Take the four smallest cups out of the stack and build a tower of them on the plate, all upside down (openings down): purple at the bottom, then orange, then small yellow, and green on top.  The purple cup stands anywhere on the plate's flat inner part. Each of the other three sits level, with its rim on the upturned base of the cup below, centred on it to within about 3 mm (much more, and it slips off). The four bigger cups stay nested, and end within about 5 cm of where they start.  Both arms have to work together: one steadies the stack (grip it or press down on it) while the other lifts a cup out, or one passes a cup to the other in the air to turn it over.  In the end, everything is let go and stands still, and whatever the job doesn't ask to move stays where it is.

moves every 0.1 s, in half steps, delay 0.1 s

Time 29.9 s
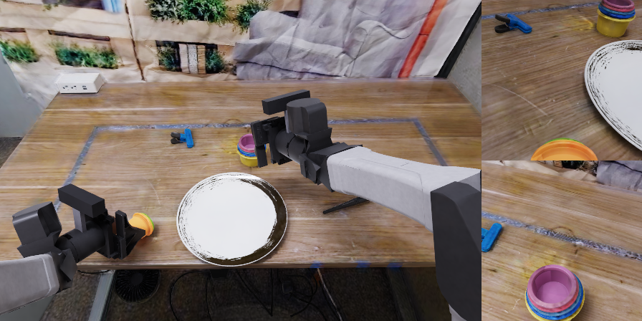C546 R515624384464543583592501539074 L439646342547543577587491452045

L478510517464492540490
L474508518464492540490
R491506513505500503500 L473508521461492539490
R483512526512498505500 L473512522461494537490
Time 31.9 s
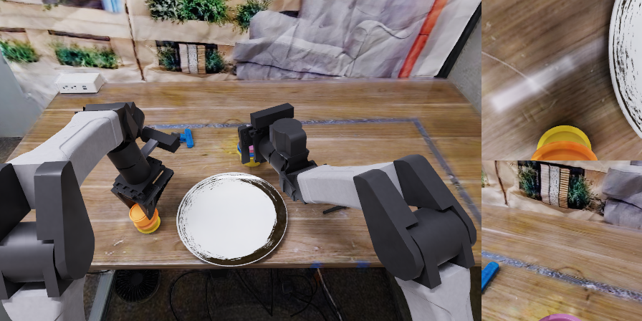C546 R505633400460518590591501541074 L441644349508599508587497451045

R498504499 L482524503491492511490
R498504499 L485524498492494509490
R498504499 L487526498492494507490
R498504499 L489528497492496507490
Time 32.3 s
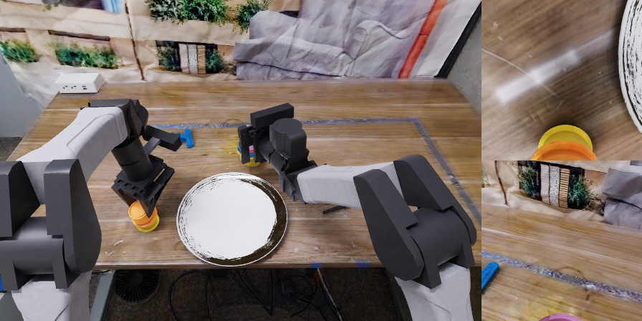C546 R505633400460518590591501541074 L440644350505600506588499452045

L489528497492496507490
L489526497492496507490
L489526497492496507490
L491526497493496506490
L491528497493496504490
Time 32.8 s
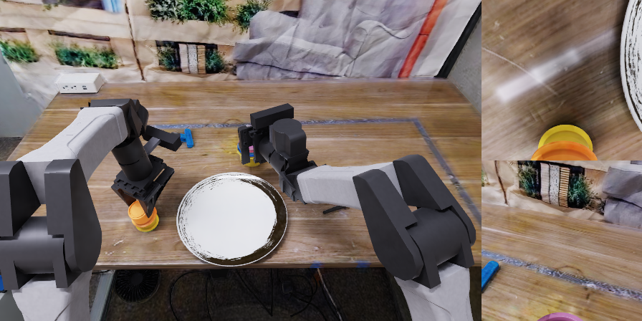C546 R505633400460519590591501541074 L440644350504600506588499452045

L489528493491496505490
L489528493491496505490
L489528493491496505490
R498504507502500501500 L491528492491496505490
R493508512 L491528492491496505490
R495510510 L491524492491496505490
R495510510502500501500 L492522494493496504490
R495506512 L493520496493496504490
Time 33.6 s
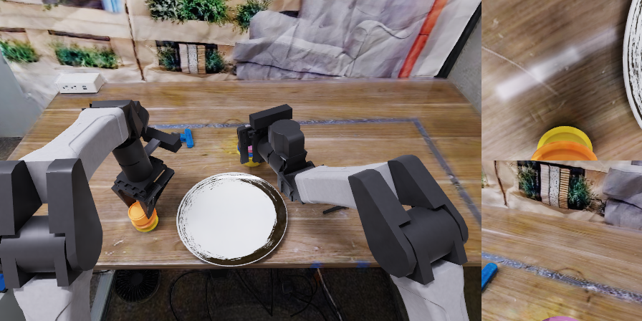C546 R504634402460517590591501541074 L440645350504600505588499453045

R493506512 L493520496495496504490
R495508512502500501500 L493520496495496504490
R495508512 L493518496495496504490
R493510512503500503500 L492518494493496504490
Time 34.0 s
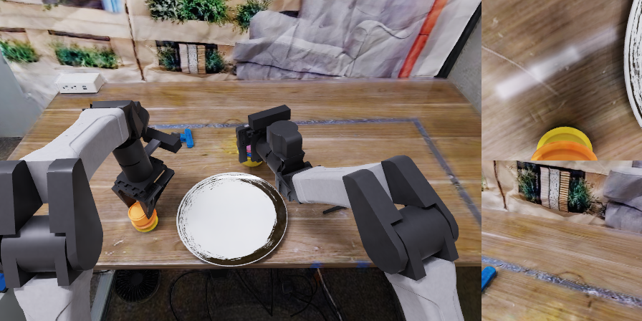C546 R503635404459515590591501541074 L440645350504600505588499453045

R496506507 L492518494493496504490
R499504502 L493518496495496504490
L493518498495498504490
L493518496495498504490
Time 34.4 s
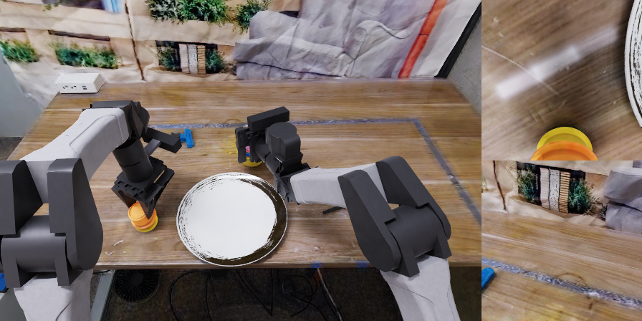C546 R503637405459513590591501541074 L440645350503600505588499453045

L493518496495498504490
L493518496495498504490
L492518494495498504490
L492518494495498504490
L494516493495498504490
L494516493494498502490
L494518495494498502490
L494518495494498502490
L494516495494498502490
L494514495
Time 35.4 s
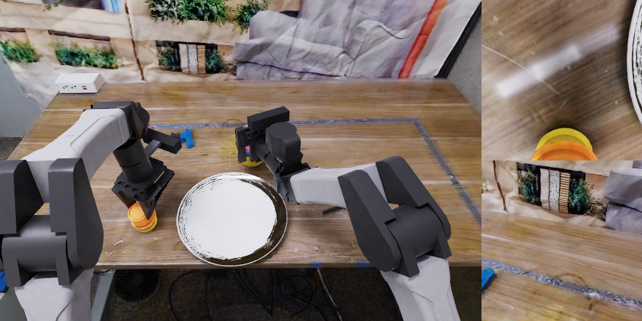C546 R503636405459513590591501541074 L439646350503600504588499453045

L495512497
L495512497
L495512497
L495512497
L495512497
L495512497
L495510497
L495508497
L498508499
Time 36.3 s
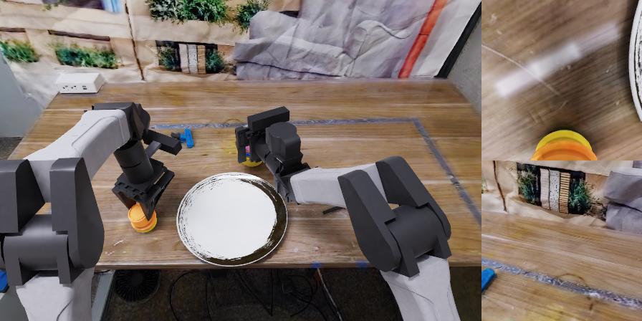C546 R503636405459513590591501541074 L439646350503600503589499453045

L498506499
L498506499
L498506499
L498506499
L498506499
L498506499
L498506499
L498506499
L498506499
L498506499
R500500500500500500494 L499506498
R500500500500500500494 L499506498
R500500500499500498488 L498506499
R500500500499500498488 L497506497
R500500500499500498488 L498506499
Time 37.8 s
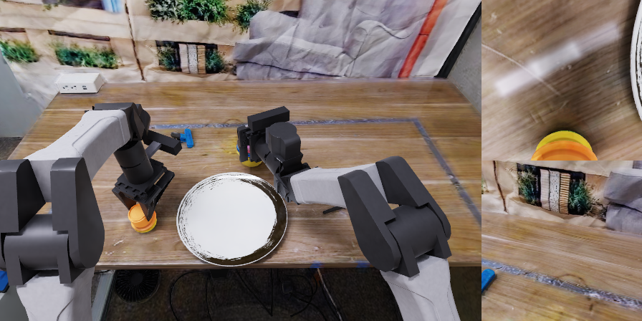C546 R503636405459513590591501541063 L439646349503600503589499454045

R500500500499500498488 L499506498
R500500500499500498488 L499506498
R500500500499500498494 L498504499
R500500500500500500494 L498504499
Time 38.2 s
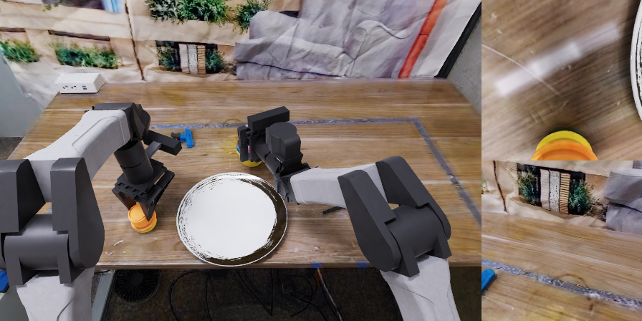C546 R503636405459513590591501541061 L439646349503600503589499454045

R500500500500500500494 L498506499
R500500500500500500504 L498506501
L498504499
L498504499
L498506499
L498504499
L498504499
L499506498
L499506498
L498504499
L497504497
L498504499
L498504499
R500490500 L498504499498500501530
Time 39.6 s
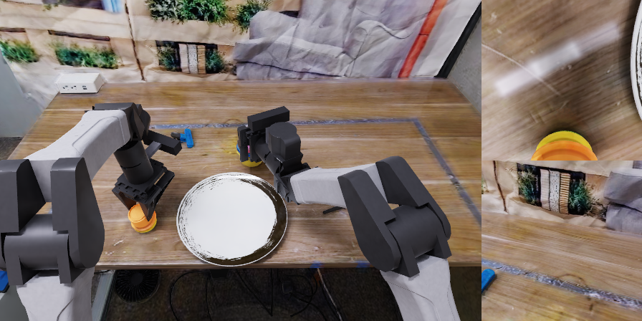C546 R503636405459513590591501541061 L439647349503600503589499454045

R500480500502500501500 L498504499498500501530
R500452500507500502500 L498498501502500501524
R500426500512500505500 L499488502
R501388498519500507500 L501462502511500501500
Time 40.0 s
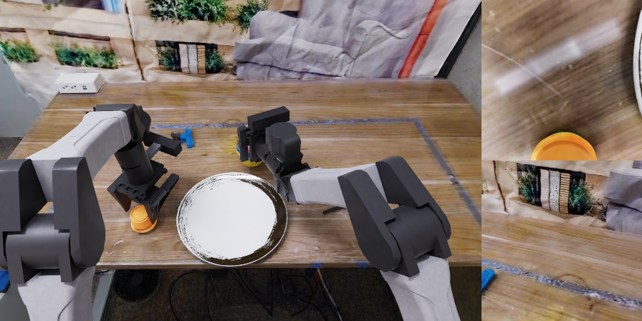C546 R503636405459513590591501541061 L439647349502600502589499454075

R501352496524500510500 L500438506519500501500
R505330488525500514500 L500410508527500500500
R505354488520500513500 L502414506525500499500
R506368484517502514500 L501402504529500500500
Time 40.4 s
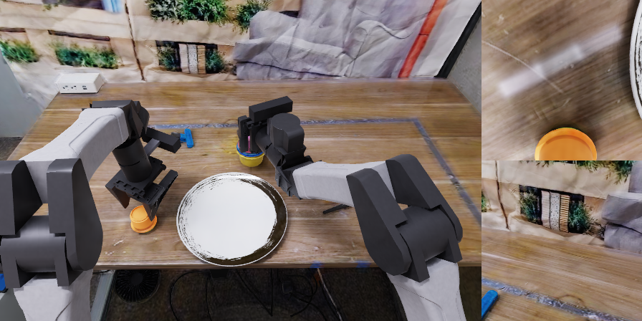C546 R502624405459506591591501541061 L439643350502600507589502454074

R510406472504502520500 L512412499531502493500
R514426463493502527500 L524414495534506488500
R519442451484504536500 L542424488536510479500
R522456446477504542500 L557440481535516471500
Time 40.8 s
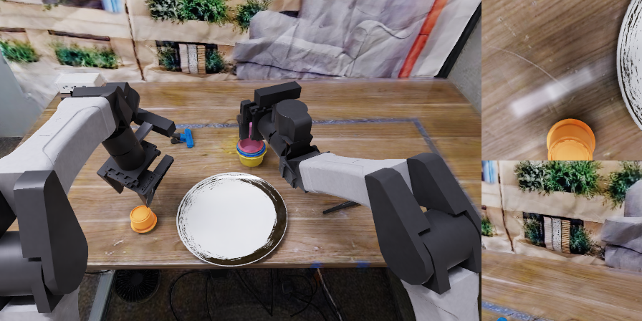C546 R503613403459502591591509541061 L439631351503598522589508454074

R525470443472506548500 L572454475535522463500
R527478442469506549500 L583458471534526461500
R527482442467506549500 L589458470536528458500
R529478443469508549500 L591456469536530458500
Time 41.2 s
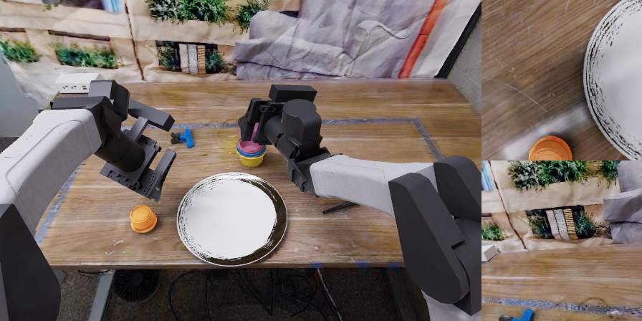C546 R504613395459509591587533536061 L448626350519590540587504450074

R532474445469508551500 L588456466536530458500
R532474445469508551500 L588458466536530458500
R529476443469508551500 L589458463534530459500
R527478442469506551500 L591460461533530457500
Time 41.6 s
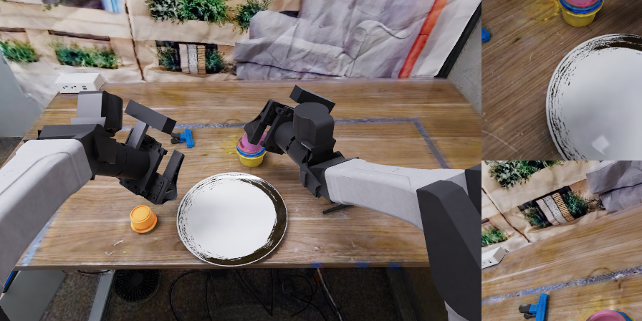C546 R508614387460517590579557524061 L459621349539574554581500441074

R524480441469506551500 L589460457531528457500
R524482441467504551500 L586462454529528458500
R524484441467504551500 L586462452529528458500
R524484439467506551500 L585464450527528459500
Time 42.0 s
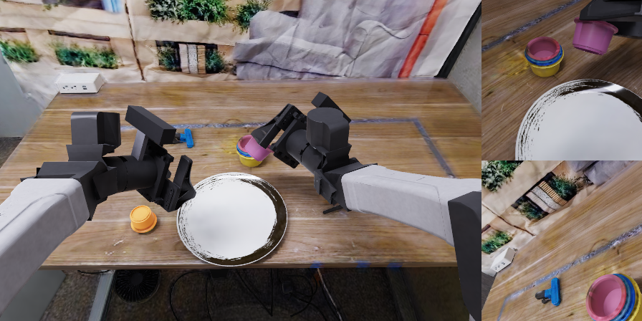C546 R511614380459523588564576510061 L470616348558552562573500432074

R523484437467506549500 L584466446525530459500
R521486437467504549500 L584470446524530460500
R522484439467504549500 L580472445524530460500
R522486439467504549500 L579476441520530461500
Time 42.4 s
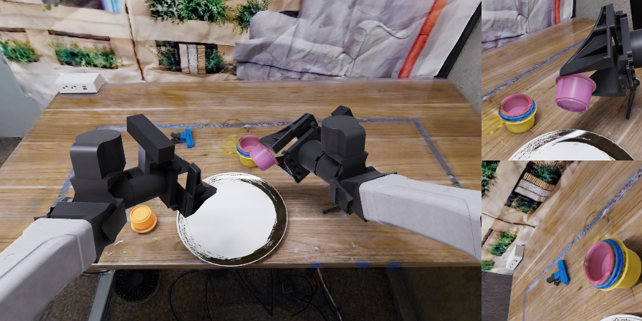C546 R514615372455529585546589493061 L482609346573525563565504424074

R521488437467504549500 L574482441516528462500
R519490438467504549500 L570486442515528464500
R521492437465504550500 L559502451506524471500
R521492437464504548500 L548520459496520478500
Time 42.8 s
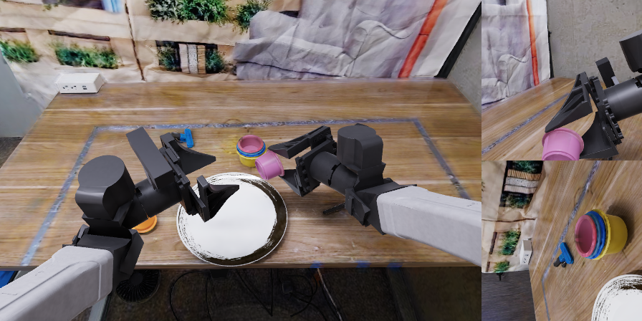C546 R516616364451533580524594476061 L494601342583495556556510418074

R519492438466504548500 L532532476488512487500
R518490441467504545500 L524536491487506491500
R509490453475502536500 L515540502486500496500
R504486470483502528500 L512540507487496498500
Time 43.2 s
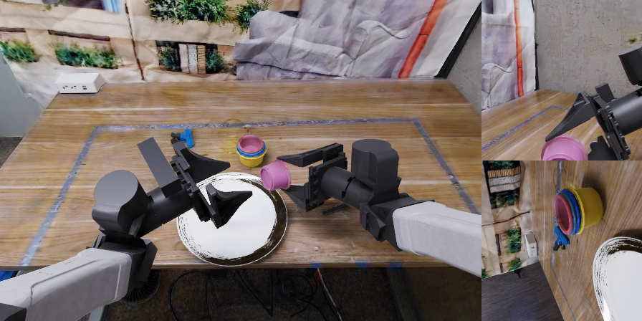C546 R519617356445536575504591459061 L499604341585491551552504415074

R502486479490502522500 L507530508491494498500
R499486488496502514500 L506518505496494499500
R495488491498500509500 L503508503
R493490496502500506500 L504502501
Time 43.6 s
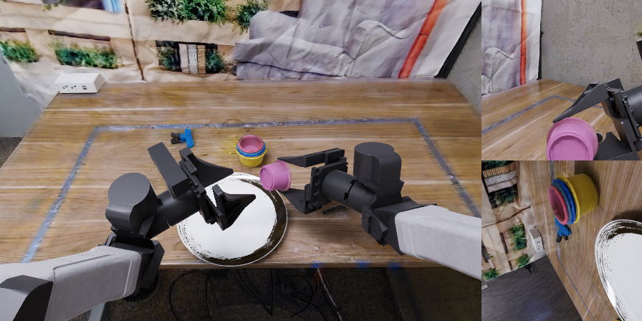C546 R518616355442535574495589454061 L500610343584494554554499416074

R492490500 L502502499500498500500
R488492501 L503498497
R485494505503500503500 L503494495
R486492508 L505494494
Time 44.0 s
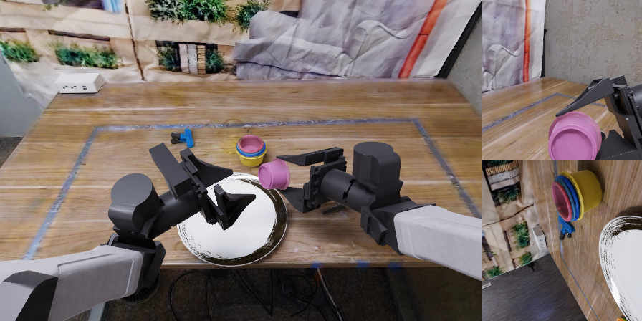C546 R517615355441533574494589455061 L500611344583494556556498417074

R492494509 L505494494
R498492509 L505494494
R499488511 L505494494
R499488511 L504494493
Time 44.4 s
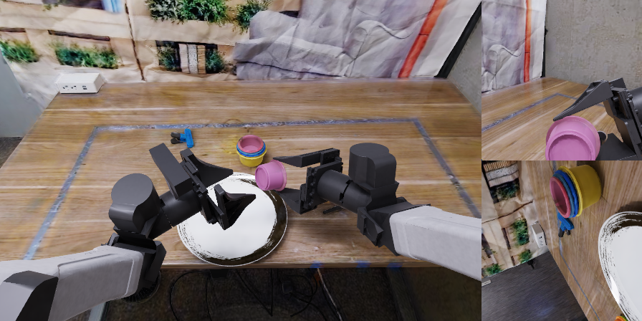C546 R515615355441533573494589455061 L500611344583494556556498417074

R500488508 L504494493
R500490508 L503494495
R500490508 L501494496
R500490508 L501494496
R500490508 L501494496
R500490508 L501494496
R500492508 L501494496
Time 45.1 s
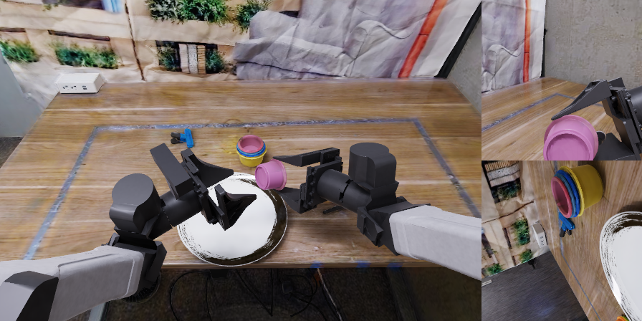C546 R515615355440532574494589456061 L500611344583494556556498417074

R500492506 L501494496
R499496504 L501494496
L501494496
L501494496
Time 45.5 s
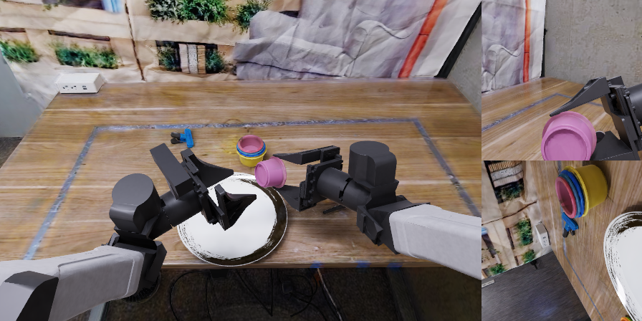C546 R515614356441532574493590456061 L500611344583494556556498417074

L501494496
R480500489500494500500 L505494494
R465500481500490500500 L508494493502502499500
R459500475500488500500 L508496493
R472500483500492500500 L505498496
R479500485500494500500
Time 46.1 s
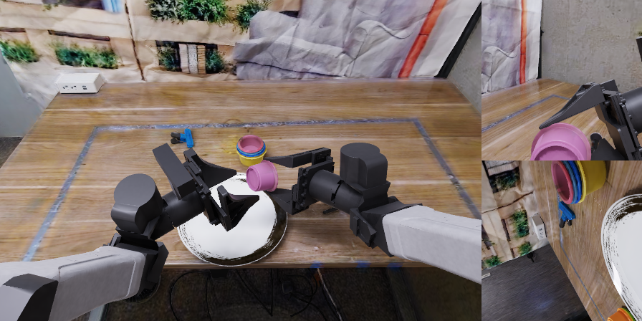C546 R510614353438532571495590456061 L502610343584494554554498416074

R481500487500494500500
R481500487500494500500
R484500488
R484500488500494500500
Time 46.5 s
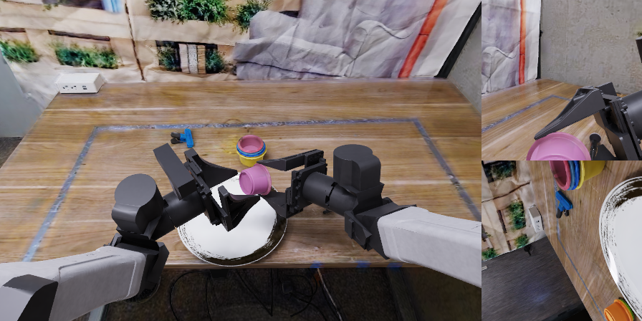C546 R507614351435532569497590456061 L502610343584494554554498416074

R486500487
R486500489500496500500
R487500491
R492500494
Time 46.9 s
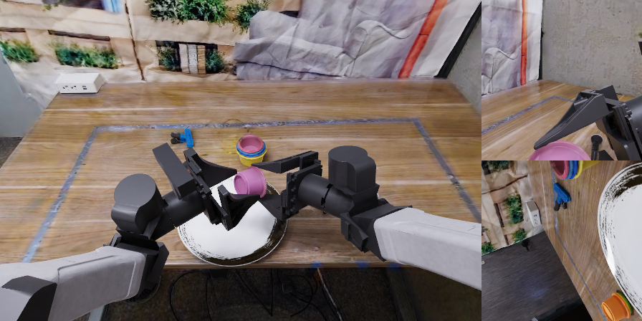C546 R504614349434532568498590456061 L502610343583493555555498416074

R497500497
hold
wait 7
L500502500500502500494
L500502500500502500494
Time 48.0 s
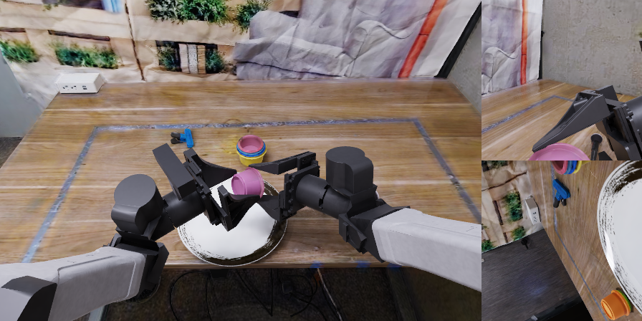C546 R503614349433532567498590456061 L502610343583494555555498416071

L500502500500502500488
L500500500500502500488
L500500500500502500488
L501502498500504500488
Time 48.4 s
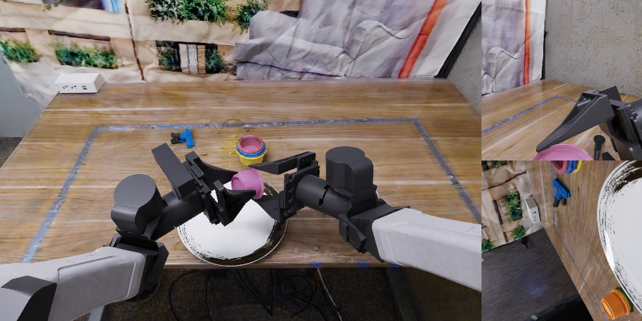C546 R503614349433532567498590456061 L501610343582493556556498417052

L503502497500504500488
L503502497500504500488
L503502495500504500488
L503502495500504500494
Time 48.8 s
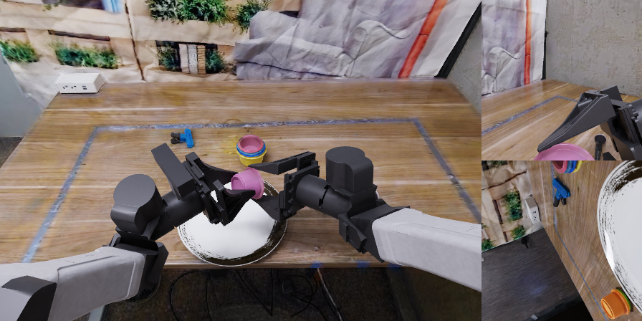C546 R503614349433532567498590456061 L501610344582493556556499417049

L503502495500504500494
L503502495500504500494
L503502495498504501504
L503502497
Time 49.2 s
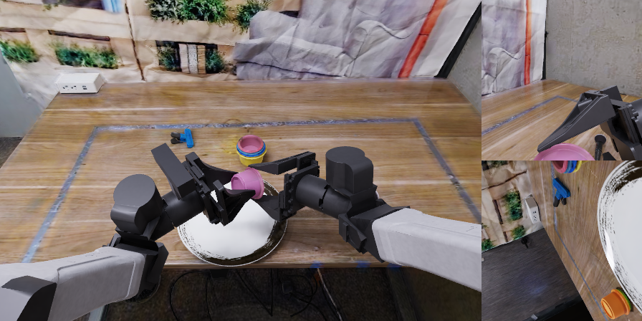C546 R503614349433532567498590456061 L501610344582493556556499417049

L503502497
L503502495
L503502497
L503502497
L503502497
L503502495
L503502497
L503502497
L503500497
L503502497
R502502499500498500514 L503500497
R502502499500498500513 L503502497
R502500499500498500509 L503500497
hold
R497500497
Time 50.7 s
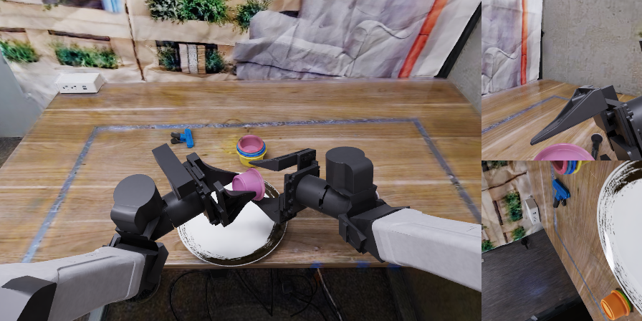C546 R503614349433532567498590456075 L502610343583494555555499416049

R497500497
hold
hold
R504500501500498500500 L498496501
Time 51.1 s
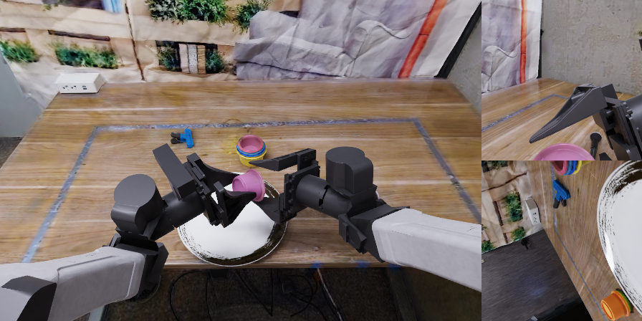C546 R503614349433532567498590456074 L502610343584494555555498416049

R510500505500500500500 L496496499
R524500512500504500500 L489494497
R537500518500508500500 L481492493499498502500
R541498511498508499500 L476500490492496507500
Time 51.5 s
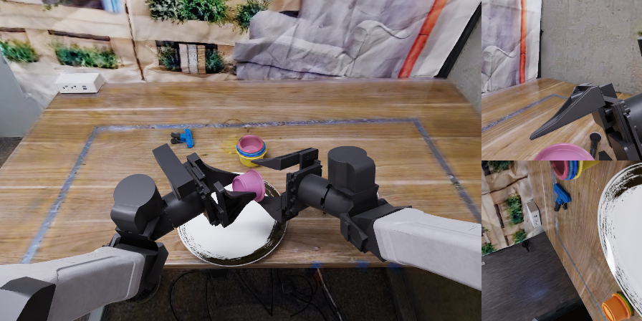C546 R504614350434532568498590456074 L502610342584494554554498416049

R539494497 L469504494489492512500
R529488471497498497500 L472510504484486517500
R521480452497492497500 L474510518482482522500
R510476435497486497500 L477500534485478527500
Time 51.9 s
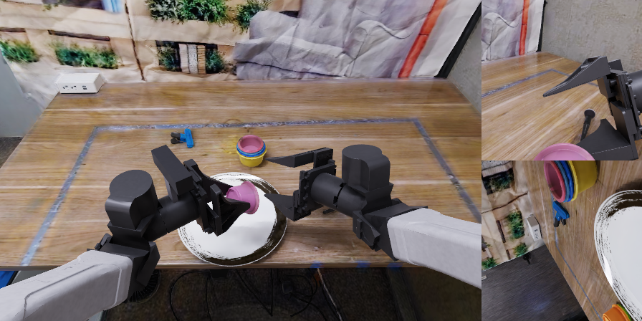C546 R512614350439535571496588453074 L498616338582511555557487419049

R506476427497484497500 L479484548492476529500
R503478424497482497500 L479482550494476529500
R502480422497480497500 L481488549490476530500
R500482421497480497500 L479496550487474533500
